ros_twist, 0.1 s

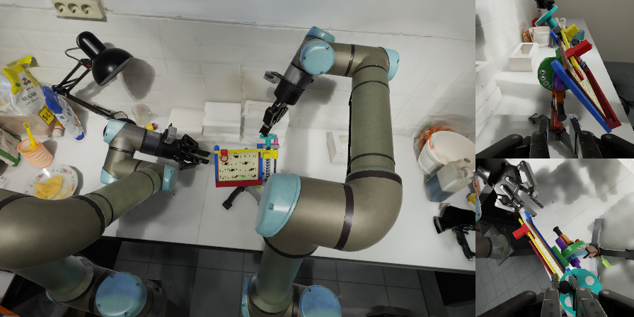R 487 -106 360, -38 40 -84, 71 -45 -54, 14. L 444 93 241, 9 -86 -50, -100 -10 -1, 27. Camera -96 -38 1053, 56 2 -83, 6 -100 2

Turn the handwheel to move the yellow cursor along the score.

right_twist: {linear: {x: 0.011, y: 0.008, z: -0.008}, angular: {x: 0.00, y: 0.00, z: 0.00}}
right_gripper: {position: 0.000}
left_twist: {linear: {x: 0.000, y: 0.000, z: 0.000}, angular: {x: 0.00, y: 0.00, z: 0.00}}
left_gripper: {position: 0.027}
